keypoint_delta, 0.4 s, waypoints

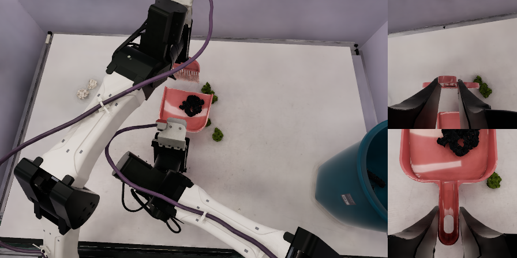R -43 647 189, 18 48 86, 98 -2 -20, 25. L -36 531 424, 18 51 84, 98 0 -21, 21. Camera 763, 0 94 34, 100 -1 0

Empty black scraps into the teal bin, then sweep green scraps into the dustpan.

R562445478516503493466505504 L500500500480499505521499496
